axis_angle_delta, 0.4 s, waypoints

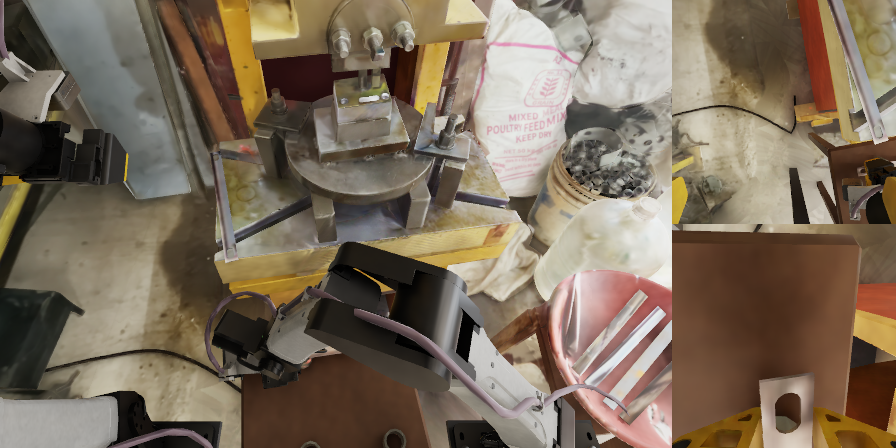R 170 107 591, 25 15 -96, 95 14 27, 21. L 278 317 999, 44 -2 -90, -2 -100 2, 94. Camera -59 -19 1347, 58 2 -81, 0 -100 -2

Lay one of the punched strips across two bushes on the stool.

right position: 0.0 -0.1 -0.2; rotation: -0.99 -0.03 -0.11 0.2; gripper: 5.2
left position: 0.0 0.0 0.0; rotation: 0.18 -0.93 0.32 0.1; gripper: 9.4
